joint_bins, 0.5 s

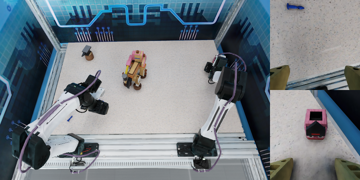R joints -22 128 71 21 2 0, 524 -514 17, 75 -32 -58, -40 -92 0, 57. L joints -27 68 52 -65 2 -10, 187 207 119, 13 -10 -99, -28 -96 6, 75. Camera -165 -2 933, 49 1 -87, -1 -100 -2

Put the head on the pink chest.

128 128 128 129 128 128 159 128 128 128 128 128 128 208
